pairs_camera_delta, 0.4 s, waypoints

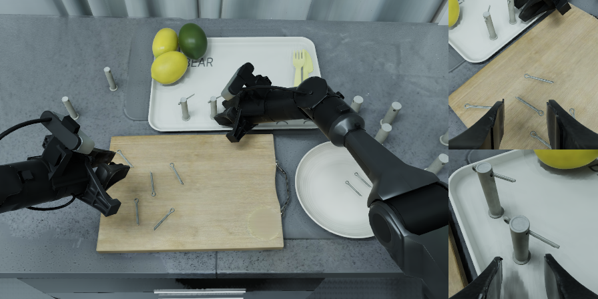R 0 -76 828, -70 3 71, 43 -78 46, 31. L -170 24 633, 51 -12 85, 72 60 -35, 29. Camera 705, -1 -51 -86

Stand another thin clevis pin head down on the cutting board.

R: position x=+108 y=+24 z=-111 rotation rx=-0.1 ry=+4.4 rz=+4.7 grip=+1 | L: position x=-86 y=-90 z=+70 rotation rx=-3.7 ry=-8.2 rz=-8.0 grip=+1
